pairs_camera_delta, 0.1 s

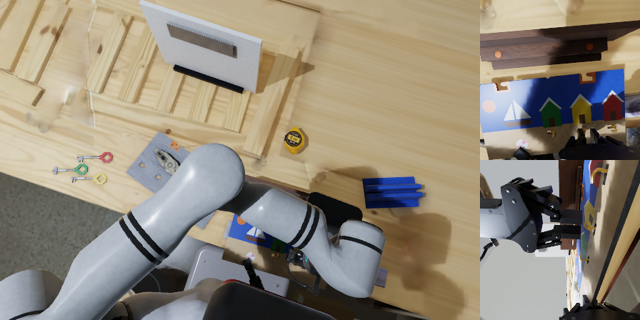R 17 242 732, -41 -89 19, 1 20 98, 5. L 137 232 702, -4 35 93, 93 36 -9, 15. Camera 794, 0 -22 -97

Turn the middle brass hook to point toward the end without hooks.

R: position x=+0 y=+0 z=+0 grip=-5 | L: position x=+0 y=+0 z=+0 rotation rx=-0.1 ry=-0.1 rz=+0.0 grip=+1
